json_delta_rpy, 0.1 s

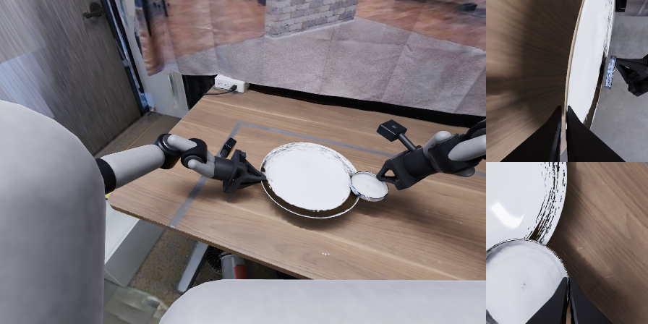R 453 -281 92, 41 24 -88, 50 -87 0, 3. L 473 14 62, 7 -92 -39, 3 -39 92, 4. Base. Camera 64 60 544, 70 0 -72, 0 -100 0

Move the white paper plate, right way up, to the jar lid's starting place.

{"right": {"position": {"x": -1.7, "y": 3.3, "z": -4.7}, "rotation": {"roll": 0.3, "pitch": 0.2, "yaw": 0.2}, "grip": 0.00}, "left": {"position": {"x": 1.1, "y": 13.4, "z": -6.1}, "rotation": {"roll": 0.7, "pitch": 0.6, "yaw": 0.8}, "grip": 0.00}}
